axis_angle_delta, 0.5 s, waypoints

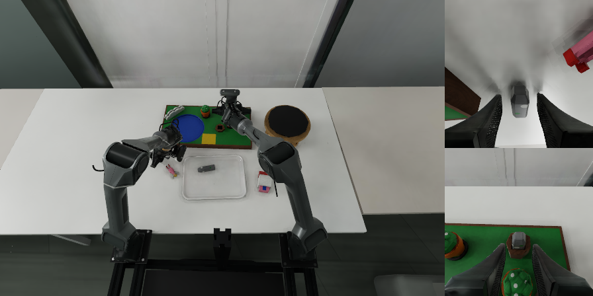R 552 -63 111, 75 -3 -67, -3 -100 1, 32. L 365 264 18, 13 48 -87, -97 26 0, 43. Camera -137 -21 907, 52 0 -86, 0 -100 0

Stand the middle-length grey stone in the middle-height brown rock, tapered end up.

right position: 0.0 0.0 0.0; gripper: 3.3
left rotation: 0.11 -0.86 0.49 0.1; gripper: 0.6
